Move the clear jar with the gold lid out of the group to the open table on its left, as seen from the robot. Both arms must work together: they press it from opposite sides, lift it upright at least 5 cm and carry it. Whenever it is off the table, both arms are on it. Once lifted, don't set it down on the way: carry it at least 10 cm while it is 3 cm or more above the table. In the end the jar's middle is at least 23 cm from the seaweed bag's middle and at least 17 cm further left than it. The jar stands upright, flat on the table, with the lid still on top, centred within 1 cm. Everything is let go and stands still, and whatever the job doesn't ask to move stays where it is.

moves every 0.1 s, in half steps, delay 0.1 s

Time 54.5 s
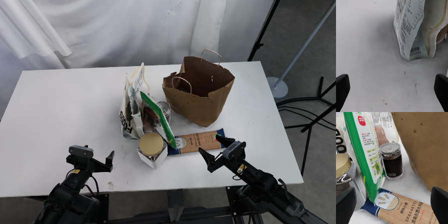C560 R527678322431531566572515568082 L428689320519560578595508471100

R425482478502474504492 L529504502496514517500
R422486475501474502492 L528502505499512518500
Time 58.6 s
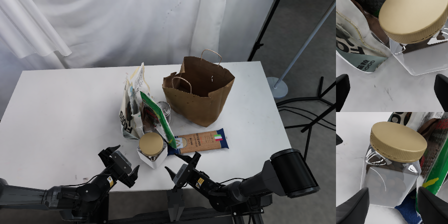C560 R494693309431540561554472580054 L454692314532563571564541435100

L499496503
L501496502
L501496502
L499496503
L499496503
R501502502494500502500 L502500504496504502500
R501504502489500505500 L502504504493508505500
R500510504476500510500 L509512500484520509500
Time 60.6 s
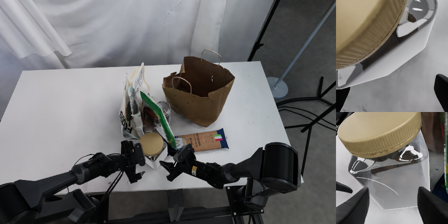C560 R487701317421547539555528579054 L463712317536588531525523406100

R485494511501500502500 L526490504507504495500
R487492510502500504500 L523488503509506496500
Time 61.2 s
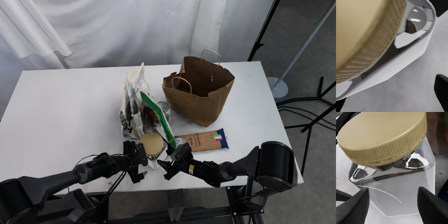C560 R486701317420547539555528579054 L465712317536588532525524406100

R478474514504502509500 L537480504512516493500
R474468516505502511500 L540478502515520494500
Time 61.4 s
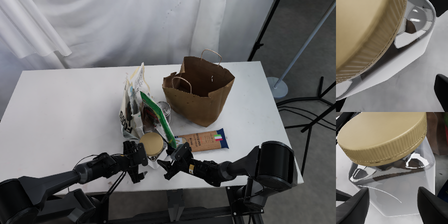C560 R486701318420547538554528579054 L465712317536588532526523406100

R472468516506502513500 L543478503515520494500
R474468516505502511500 L543478503515520494500
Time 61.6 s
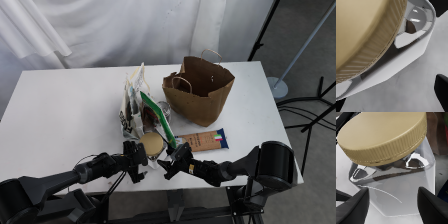C560 R486701318420547538554528579054 L465712317536588532526523406100

R474468516503500512500 L542478501515520494500
R473468514505500511500 L540478502515520494500
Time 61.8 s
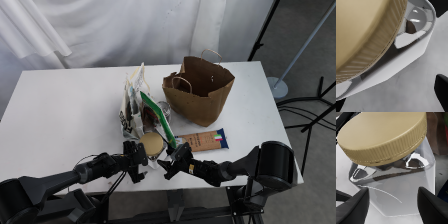C560 R486701318420547538554528579054 L465712317536588532526523406100

R474468516503502512500 L540478502515520494500
R474468516505502511500 L540478502515520494500
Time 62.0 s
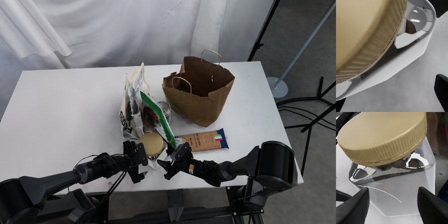C560 R486701318420547538554528579054 L465712317535588532526523406100

R474468516503502512500 L540478502515520494500
R474468516504502514500 L542478501514520492500
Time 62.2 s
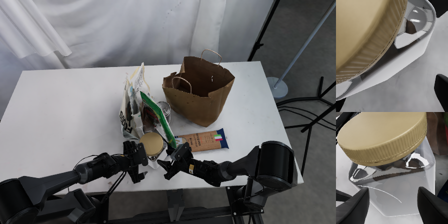C560 R486701318420547538554528579054 L465712317535588532526523406100

R474468516504502514500 L542478501514520492500
R472454516504502514500 L544466505517520493500
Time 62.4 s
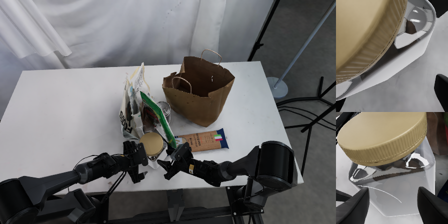C560 R486701318420547538554528579054 L465712317536588532527523406100

R470440517506502515500 L544454507516520491500
R470414517507502517500 L544428505516520491500
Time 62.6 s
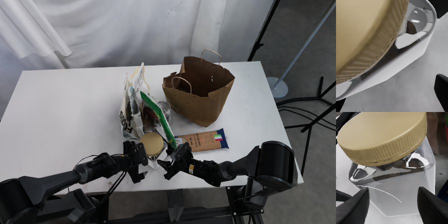C560 R485701317421548538554528579054 L465712317535588531526523406100

R469388520508502518500 L542404506518520490500
R469368520508504518500 L537384506519518488500
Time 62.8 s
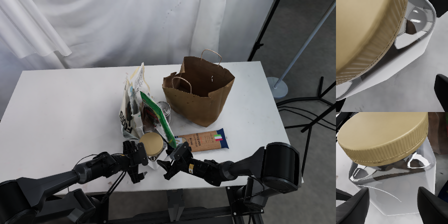C560 R485698317421549537554528579054 L464708316534589530526522406100

R468364522510506518500 L533378505518518486500
R470376522509506516500 L532390504516520487500
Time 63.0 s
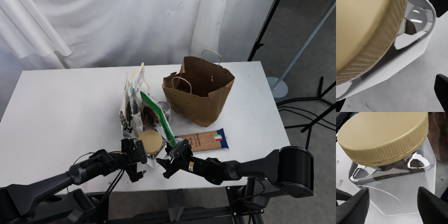C560 R484691317421549537554527579054 L463702316534589531526523406100

R472392521507506517500 L534404503516520487500
R476416519507504517500 L539428500516520487500
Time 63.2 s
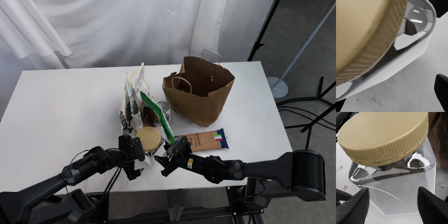C560 R483686317421548538555527579054 L462697317534589531526523406100

R480434520507504517500 L543446499515518485500
R483442521509504516500 L546454500515518485500
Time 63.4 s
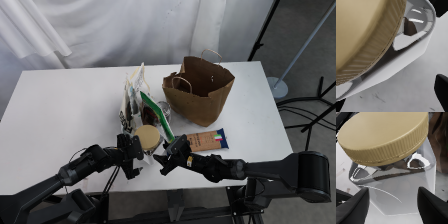C560 R483685317421549537555528579054 L462695317533589531526523406100

R483444521509506516500 L548456501515518485500
R483446521510506518500 L548456501515518485500
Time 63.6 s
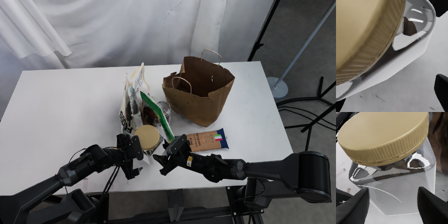C560 R483684317421549537555527579054 L462695317533589531526523406100

R483446521510504518500 L548458501515518485500
R481446521510504518500 L546458502515518485500
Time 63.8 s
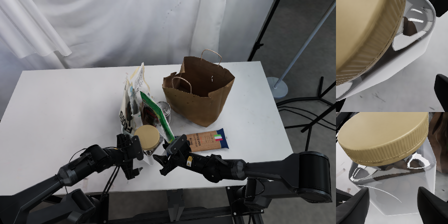C560 R483684317421549538555528579054 L462695316533589531526523406100

R482446523510504518500 L546458502515518485500
R484446522510504518500 L547458503515518485500
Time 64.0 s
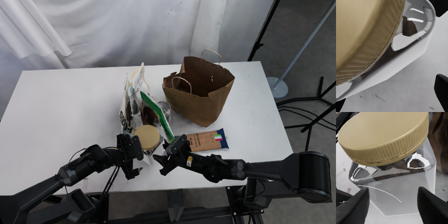C560 R483684317421549537555528579054 L462695316533589531526523406100

R484446522510504518500 L547456503515518485500
R475446522510502518500 L540456502515516485500
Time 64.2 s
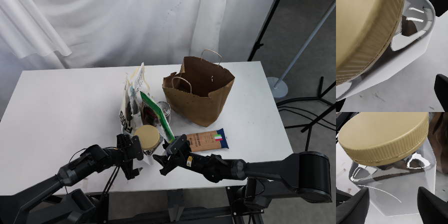C560 R483684317421549537555528579054 L462695316533589531526523406100

R466444521510498518500 L533456501515512485500
R443442520510490518500 L513454501517504484500
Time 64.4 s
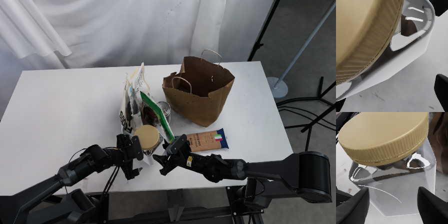C560 R482684317420548537554528579054 L461695316533589531526523406100

R424440520510482518500 L496454500517498484500
R409444516508478518500 L481456497516494482500
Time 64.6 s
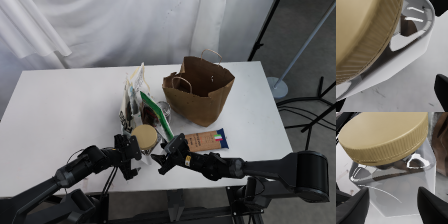C560 R478683318419548534550528582054 L458694316531589533531524408100

R404446511505474517500 L477458497514492483500
R401448508505472517500 L475460498515492485500
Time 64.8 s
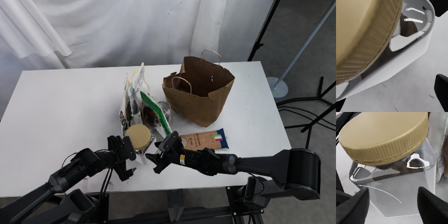C560 R472683318417547528545528585054 L452694315529589535537524410100

R401452504505470515500 L474460500515492485500
R400454500504468514500 L470464500516490487500
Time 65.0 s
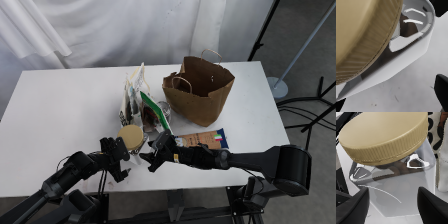C560 R466682318415547522539528588054 L446694314526589537544524413100

R398458496502468514500 L467466499516490487500
R396464493501466513500 L463472496514490487500
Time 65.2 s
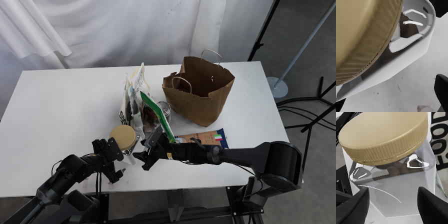C560 R460682319413547516532528591054 L440693313523589540550525417100

R396468491499466513500 L459478496510490489500
R396478493498466512500 L462490493509492490500
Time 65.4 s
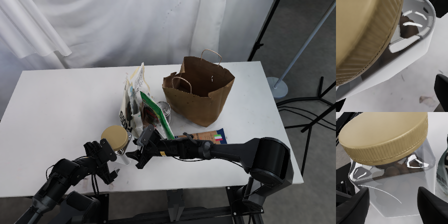C560 R452682319412547509525528593054 L433693312519589542557524422100

R398486490498468512500 L464502492506496489500
R413506490500472511500 L482526493506502489500
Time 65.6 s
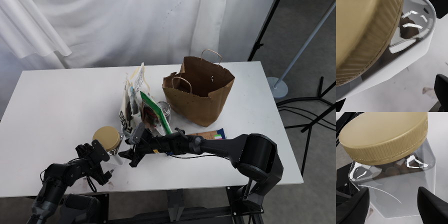C560 R445683320411546502517528594054 L426694310516589543564524427100

R430524489500478511500 L500546496509510490500
R447524488500484511500 L514548498507514491500
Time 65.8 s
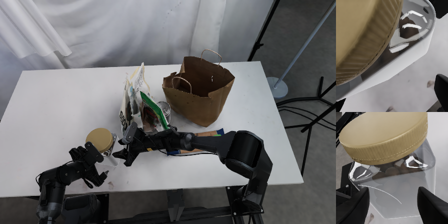C560 R440687320411546497512529595054 L422699309515589543567523429100

R458518488501488513500 L526542500507518491500
R464510487499492513500 L533536501506520489500
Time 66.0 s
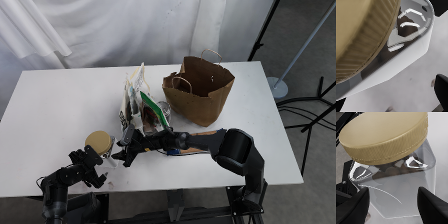C560 R439692320412547495510528595054 L421703310514589544567525430100

R470508487499494513500 L539534500504520489500
R472504486499494513500 L542532497502520490500
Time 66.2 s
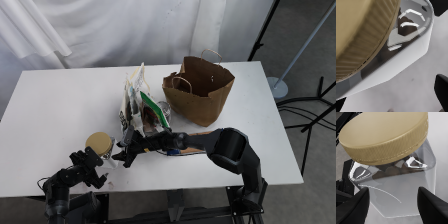C560 R438696321412546495509528596054 L420707310513588546568526431100

R475492483499494513500 L543522494502522488500
R476490480498494512500 L545518489499522487500
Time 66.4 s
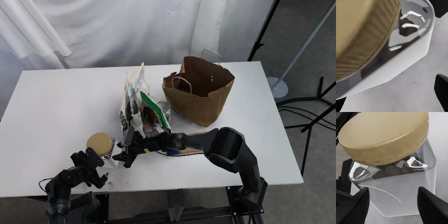C560 R438698321412546495509528596054 L420709311513587547568527432100

R478488479498496510500 L548516486496524486500
R479486481498496510500 L547516482494522487500
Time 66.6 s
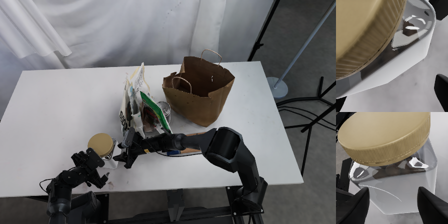C560 R438700321412547495509528596054 L420710312513587548568528432100

R476482480498496512500 L548518479493522488500
R476482480498496510500 L549516477493522488500
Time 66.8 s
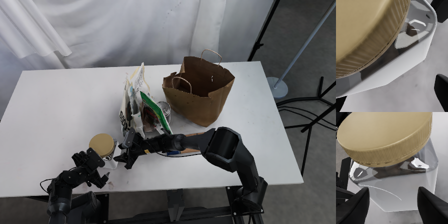C560 R438701321412547495510528596054 L420710312513586549568528432100

R479488481498494510500 L549520472490522487500
R480490478497494508500 L550520470487522486500
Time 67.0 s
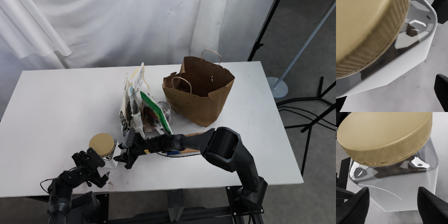C560 R438702321412547495510528595054 L420710312513586550568529432100

R480488480499494507500 L550520470487524486500
R481482482499496507500 L550518470487524486500
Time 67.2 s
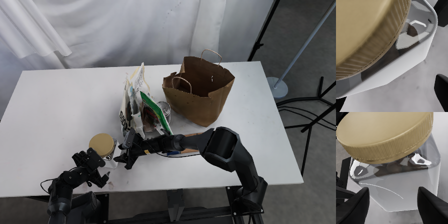C560 R438702321412547495509529595054 L420711312513586549568528433100

R481480482499496507500 L549516468488524488500
R481480482499496507500 L549516468488524488500
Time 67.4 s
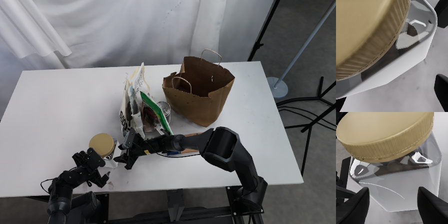C560 R438703321412547495509529595054 L420711313513586550568528432100

R481480482500496509500 L549516468488524488500
R481480482500496509500 L549516468488524488500
R481480482500496509500 L549516468488524488500
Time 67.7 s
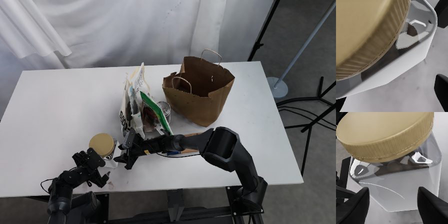C560 R438703321412547495510529595054 L420711313513586550568529432100

R481480482499496507500 L549516468487524486500
R481480482499494507500 L549516468487524486500
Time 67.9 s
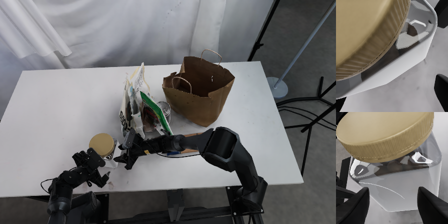C560 R438703321412547495510528595054 L420711313513586550568529432100

R488488488498496505500 L541512474489520490500
R494494492499498503500 L532508479491514489500
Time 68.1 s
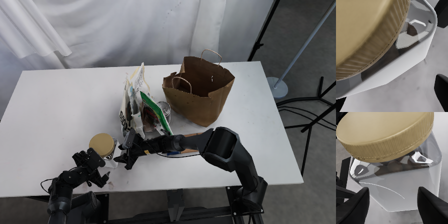C560 R438703321412547495510529595054 L420711313513586550568529432100

R503502497500500500500 L521504484493510490500
R510510502498502496500 L511502491495506493500
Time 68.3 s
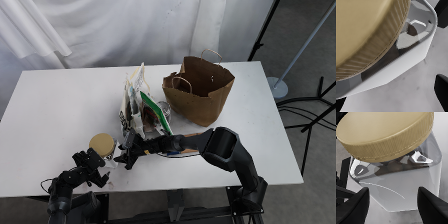C560 R438703321412547495509529595054 L420711312514586549568528432100

R519510503 L501500497498504494500
R528512505 L488498503500500496500
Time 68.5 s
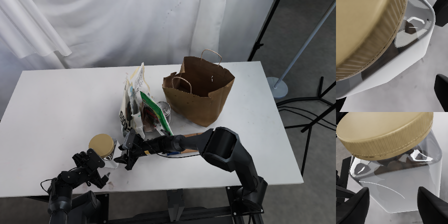C560 R439703320412547494509529595054 L420711311515587548567526431100

R545504502498502496519 L483488505
R555490507499504498519 L481480506
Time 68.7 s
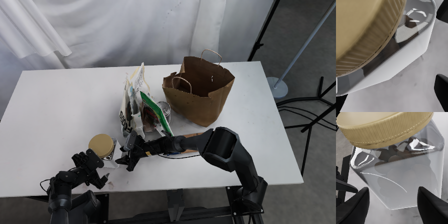C560 R441706319413549493509530595062 L419711311515587548567526431100

R568468510503504501538 L481454506
R574454509503502501529 L478434505
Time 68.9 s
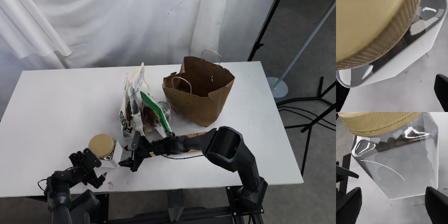C560 R446704319413549494511531595084 L417709312515586548568527431100

R564452507503500501516 L482428504
R553456505 L487434499
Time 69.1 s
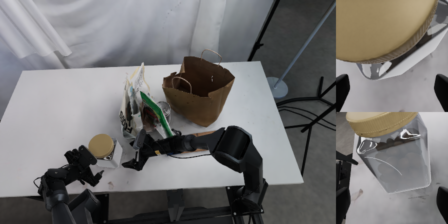C560 R451700320413548495510529595099 L414702313516586548568526432100

R532472504 L497460497
R519486505 L501480497
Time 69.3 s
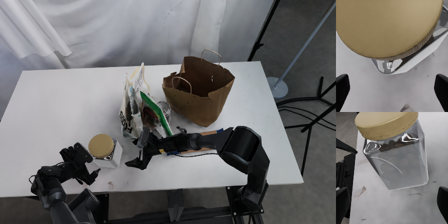C560 R454697320413548494510529595099 L413698313516586548567526431100

R511494504 L501494497
R511496504 L502496499
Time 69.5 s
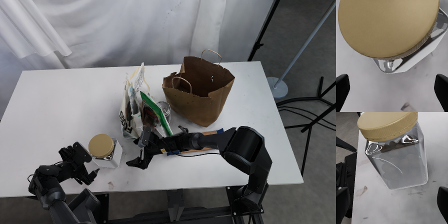C560 R454697320413548494510530595099 L414698312517586548567526430100

R509496505 L500496500
R509496505 L503496501
